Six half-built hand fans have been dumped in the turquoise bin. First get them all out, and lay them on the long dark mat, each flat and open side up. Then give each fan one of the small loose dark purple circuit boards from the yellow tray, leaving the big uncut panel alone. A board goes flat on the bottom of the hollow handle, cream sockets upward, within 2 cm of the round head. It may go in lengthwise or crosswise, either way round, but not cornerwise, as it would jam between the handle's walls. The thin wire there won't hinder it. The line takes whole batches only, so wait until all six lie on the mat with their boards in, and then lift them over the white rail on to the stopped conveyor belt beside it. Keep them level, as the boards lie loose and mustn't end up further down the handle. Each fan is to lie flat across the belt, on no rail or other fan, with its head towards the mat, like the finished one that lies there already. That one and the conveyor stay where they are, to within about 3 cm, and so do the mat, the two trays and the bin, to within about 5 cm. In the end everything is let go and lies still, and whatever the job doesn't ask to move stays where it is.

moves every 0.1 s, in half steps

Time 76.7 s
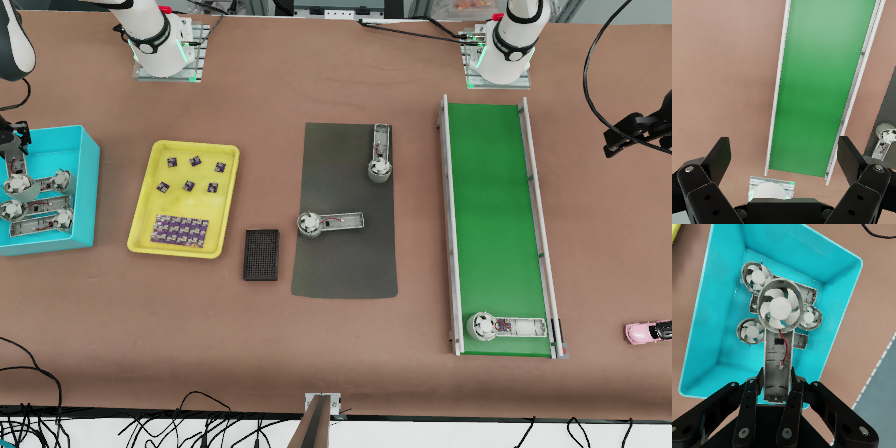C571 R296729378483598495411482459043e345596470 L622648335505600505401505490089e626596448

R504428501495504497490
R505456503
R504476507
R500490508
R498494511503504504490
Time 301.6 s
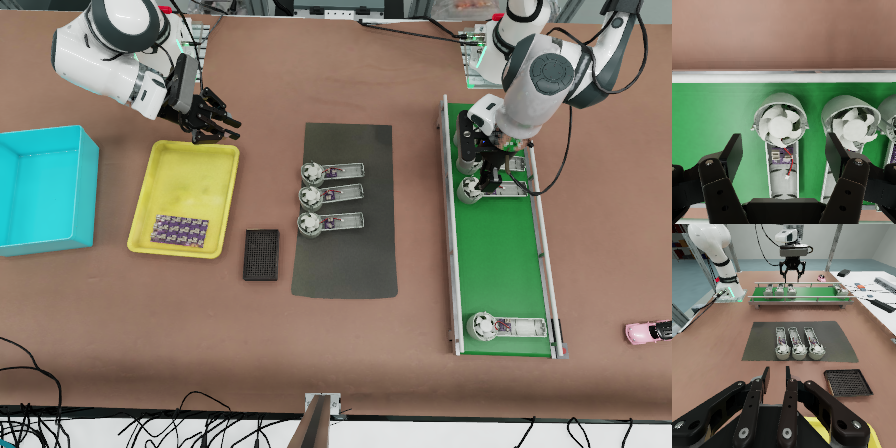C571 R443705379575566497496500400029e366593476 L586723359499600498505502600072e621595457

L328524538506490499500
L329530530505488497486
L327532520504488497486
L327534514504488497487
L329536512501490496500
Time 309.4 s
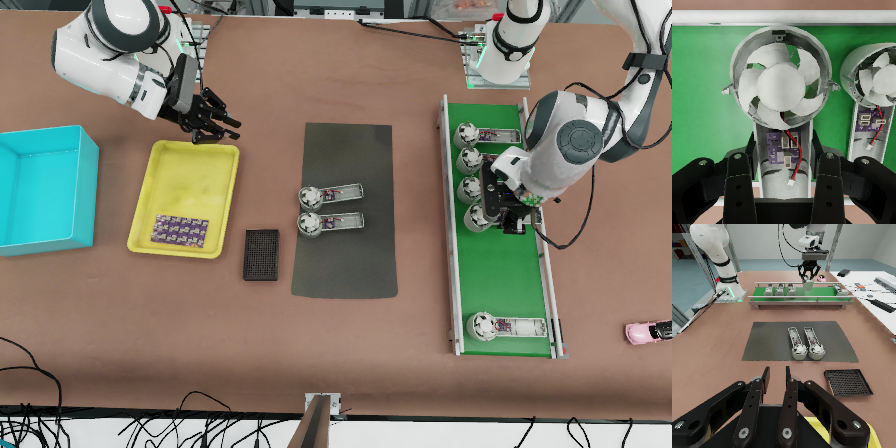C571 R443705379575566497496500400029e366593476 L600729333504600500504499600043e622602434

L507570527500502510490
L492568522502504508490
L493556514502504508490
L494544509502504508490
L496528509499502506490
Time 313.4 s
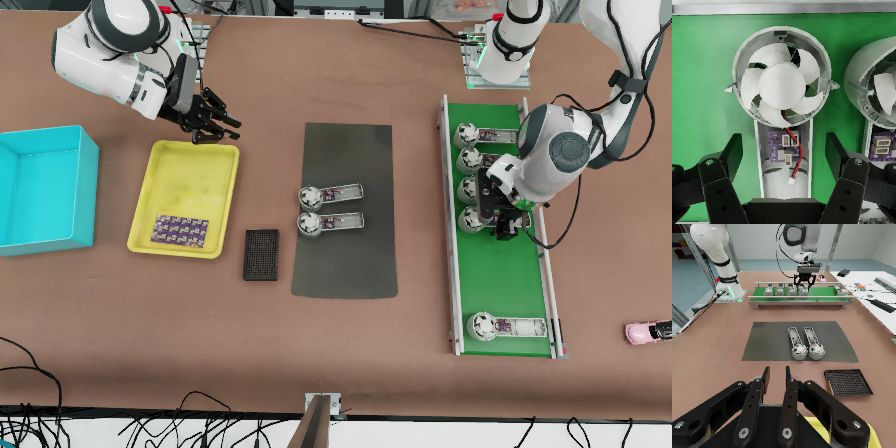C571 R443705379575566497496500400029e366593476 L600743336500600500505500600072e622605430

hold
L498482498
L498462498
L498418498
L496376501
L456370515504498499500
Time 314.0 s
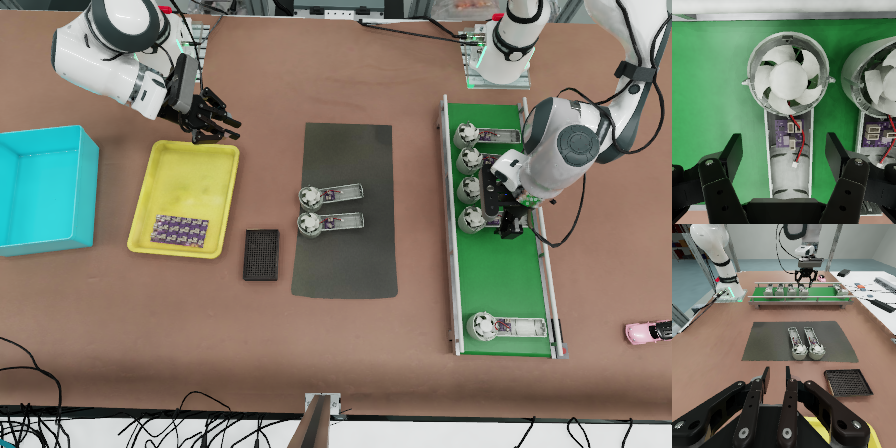C571 R443705379575566497496500400029e366593476 L600734335500600499505501600072e622603433

L413382525504496497500
L367432539504492497500
L337478543504488497500
L325512543504486497500
L327526541504486497500
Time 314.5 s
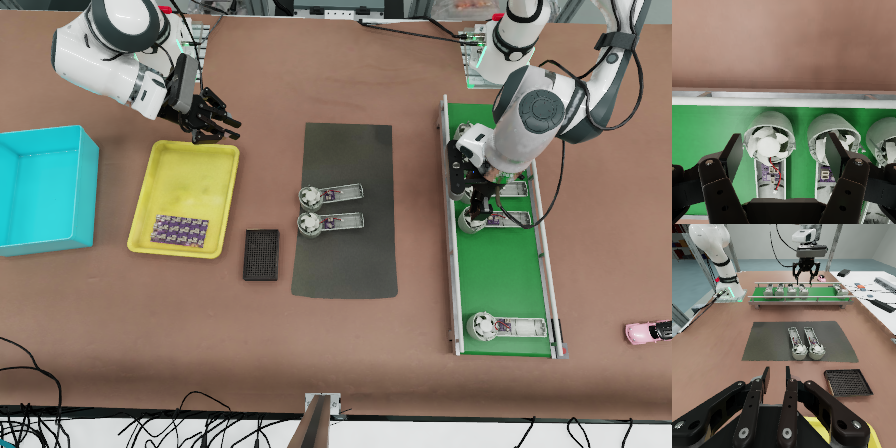C571 R443705379575566497496500400029e366593476 L575723343499600499502501600072e618600441

L331532532504486497486
L331534521503486495486
L332536515501486496487
L329536512501486494500
L329538512500486492500
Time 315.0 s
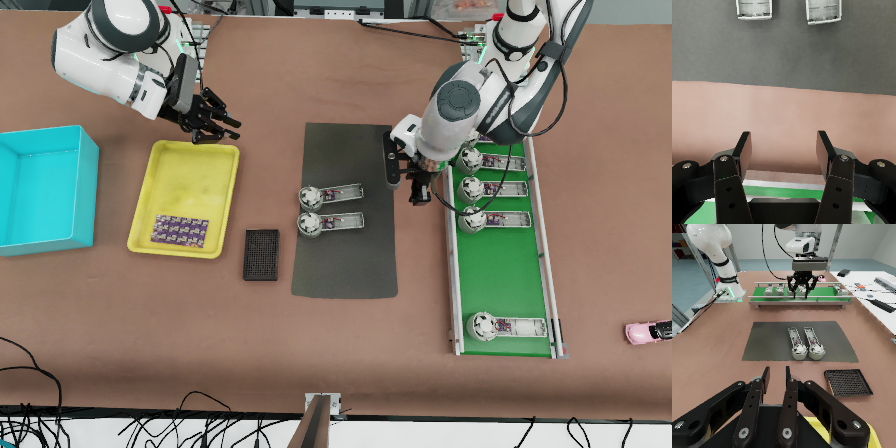C571 R443705379575566497496500400029e366593476 L543727352497600501495499600058e609604436

L327536512500486492500
L327538514500486492500
L327538514498486492500
L337544510498490490500
L343552509498492490500
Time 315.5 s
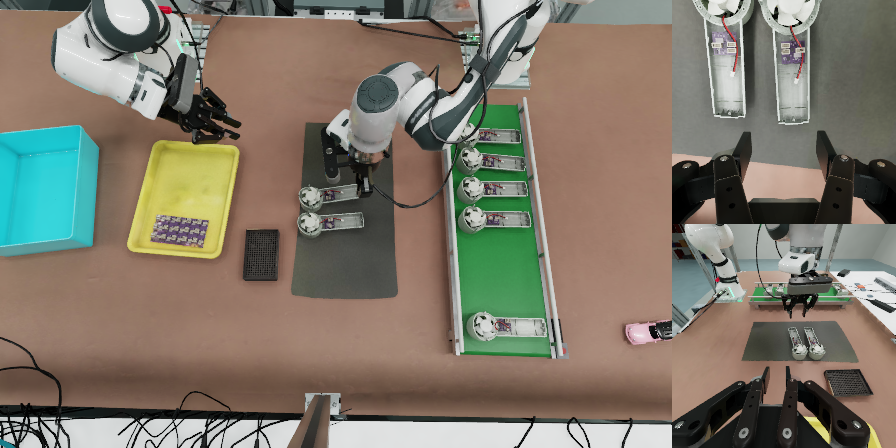C571 R443705379575566497496500400029e366593476 L515732359497600501489498599058e597612429

L374564501498494492500
L401574493498494492500
L440572485498494492500
L467564478496494491500
L485540476494494491500
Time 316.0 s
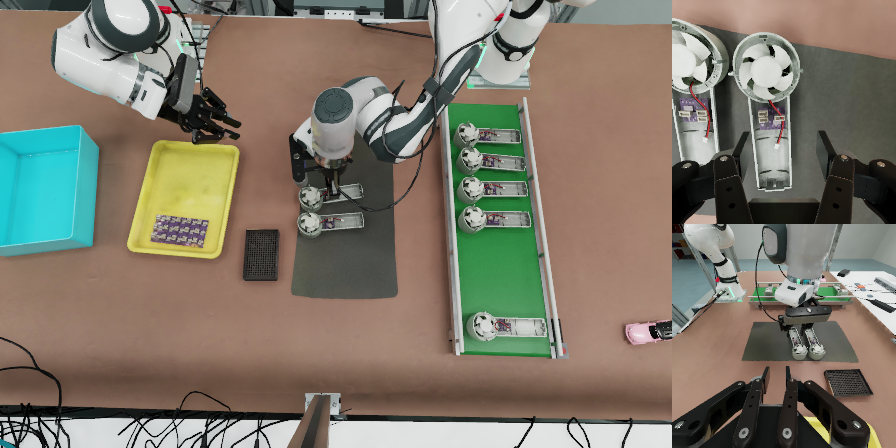C571 R443705379575566497496500400029e366593476 L496744362497600504488496599058e586624423

L493522477494496491500
L496508478493496493500
L498504480493496493500
L498504482492496491500
L501506484492496491500
L501506484492496491500
L501506484494496491500
L501506484494496491500
L501506484494496491500
L501506485494496491500
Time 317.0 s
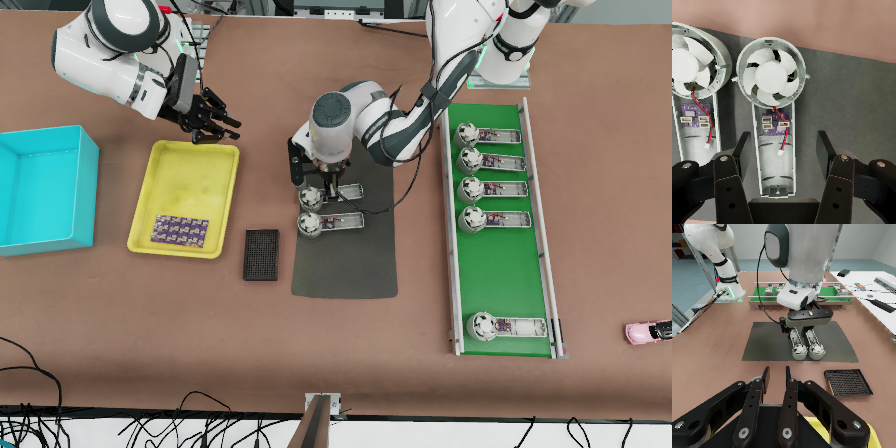C571 R443705379575566497496500400029e366593476 L496745361497600503488496599058e586626422

L501508485494496491500
L500508488495496493500
L498508488495496495500
L500508490497498495500
L500508490497498495500
L500508490497498495500
L500508490497498495500
L500508490497498495500
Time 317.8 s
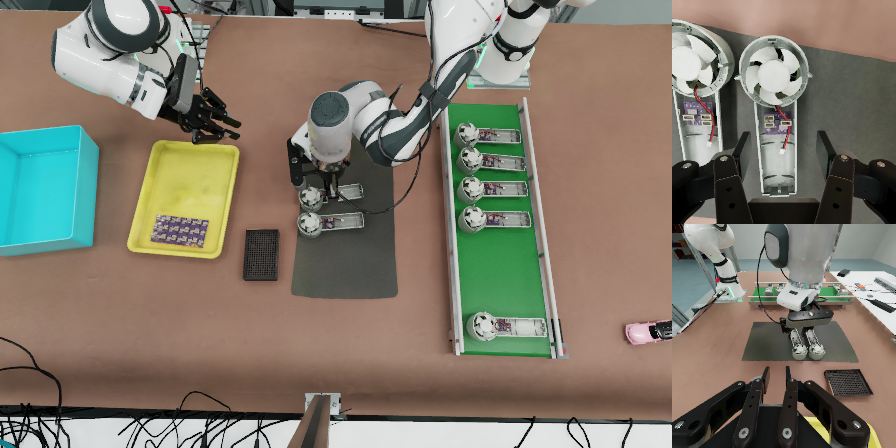C571 R443705379575566497496500400029e366593476 L496745361498600502487497599058e585626422

L500508490495498495500
L498506490497498495500
L497504495
L497502496
L499502496
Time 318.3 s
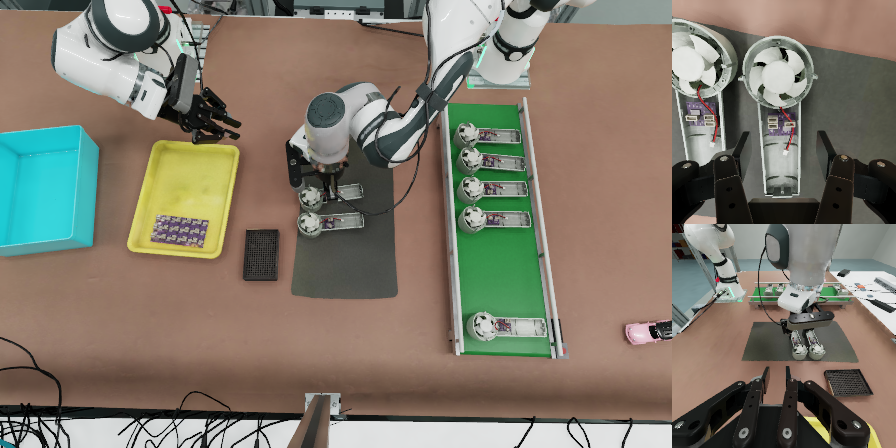C571 R443705379575566497496500400029e366593476 L496745360500600501487499599058e584627422

L499502496
hold
hold
hold
hold
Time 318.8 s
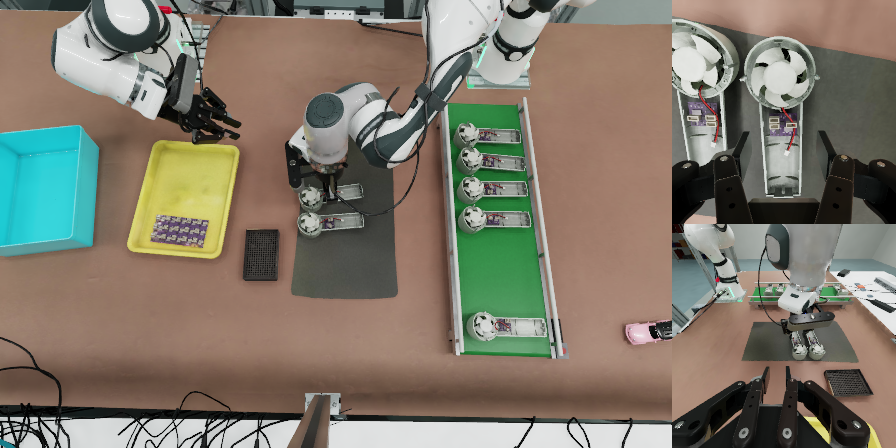C571 R443705379575566497496500400029e366593476 L496746360500600501487499599058e584628422

L500522498
L498542498498498500500
L498560498
L493570497
L493560497
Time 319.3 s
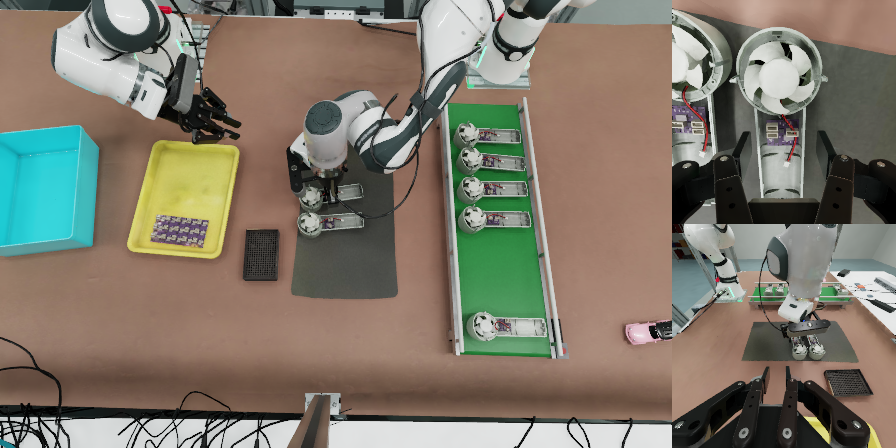C571 R443705379575566497496500400029e366593476 L497752360502600501486499599058e583630421

L491546496
L491524494
L493506493
L493498493499500504460
L493494495499500504460
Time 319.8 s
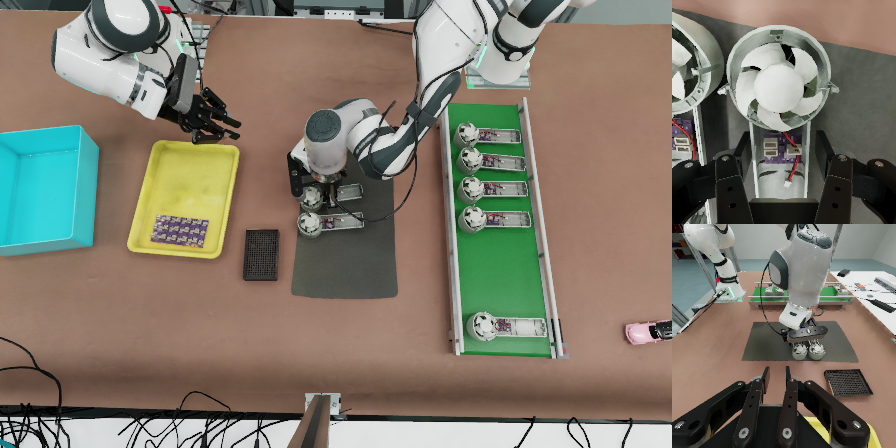C571 R443705379575566497496500400029e366593476 L496758360502600501486499599056e581634419

L495496497498500502460
L496498499498500502460
L496498499498500502460
L498498498498500502460
L497498496
L497498496
L497498496
L498498498
L498498498
L498498498
L498498498
L498498498
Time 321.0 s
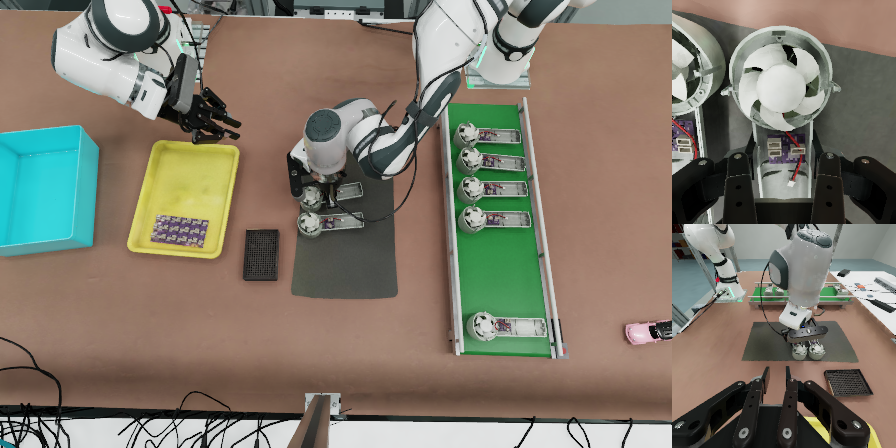C571 R443705379575566497496500400029e366593476 L496758360502600501486499599043e581634419

L498498498
hold
hold
hold
hold
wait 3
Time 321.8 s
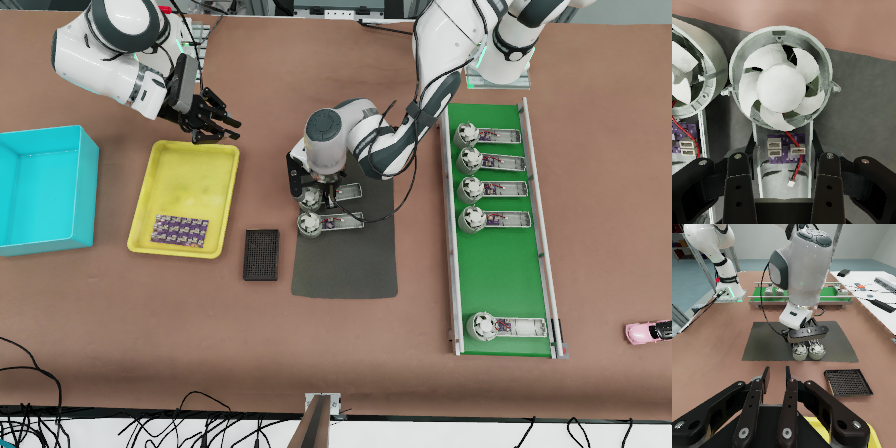C571 R443705379575566497496500400029e366593476 L495758359501600500486500599043e581634419

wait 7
L502482500
L502466500
L502434502
L505406503
L521376502
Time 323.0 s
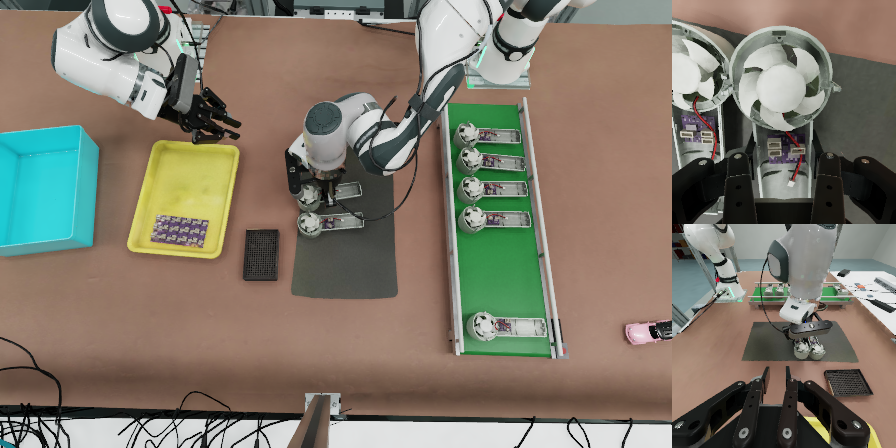C571 R443705379575566497496500400029e366593476 L495751358500600498486502599043e583630421

L533356502
L567354491506500501490
L594362481508502500490
L626398469511506502490
L643432459511510502490
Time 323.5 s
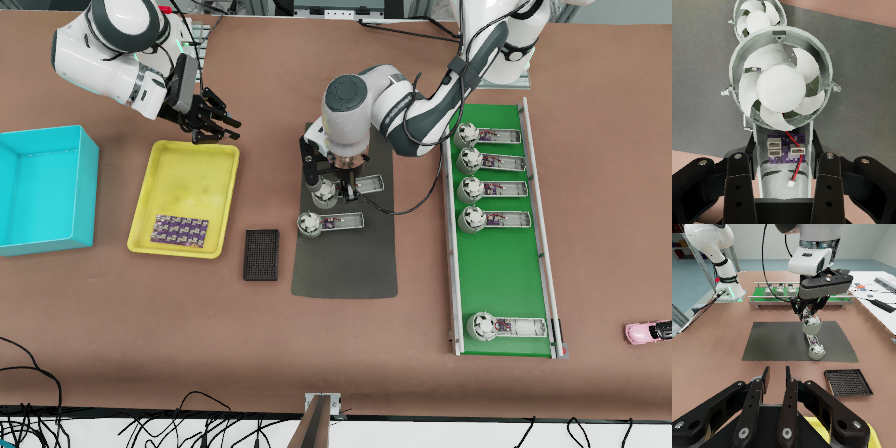C571 R443705379575566497496500400029e366593476 L506728351502600495485505599043e592618425

L650466456513514504490
L650486454513516504490
L643494451511516506490
L636496446510516508490
L633492443508516509490
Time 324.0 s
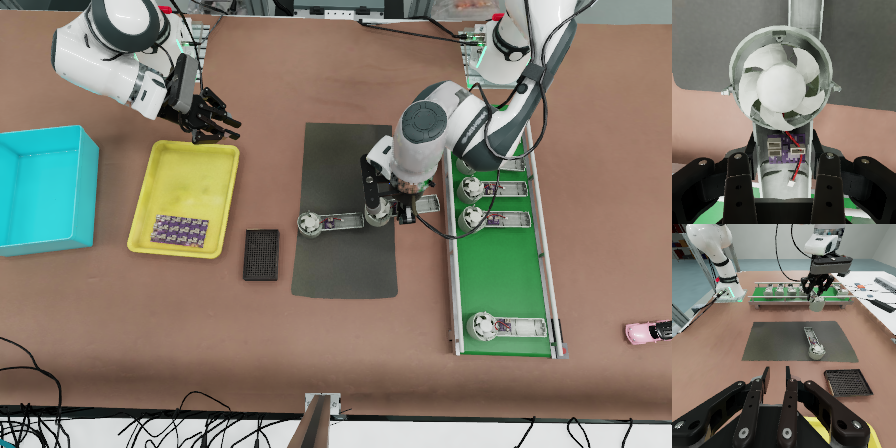C571 R443705379575566497496500400029e366593476 L541724336504600498493502600043e606611425

L633490439506516509490
L632488437506516509490
L630486435506516509490
L630488437506516509490
L631490439504514509490
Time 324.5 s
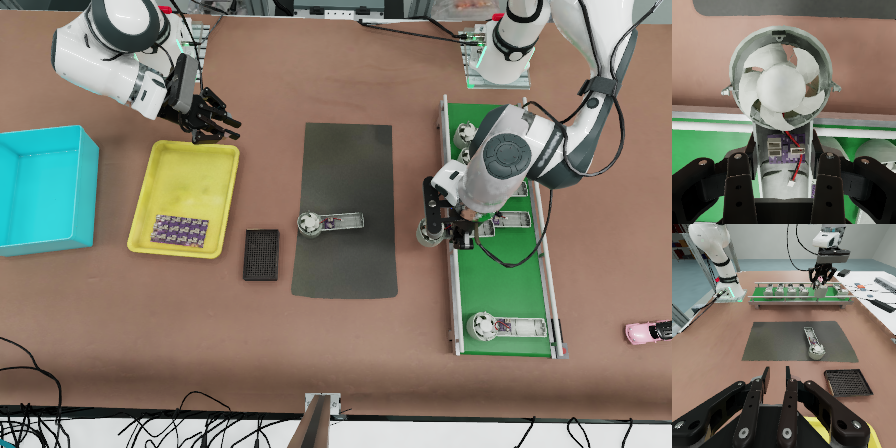C571 R443705379575566497496500400029e366593476 L571724322505600499500501600043e615610424

L635492453504512509490
L637494462504510509490
L617516481504508511490
L595536493502506512490
L547558503502504510490
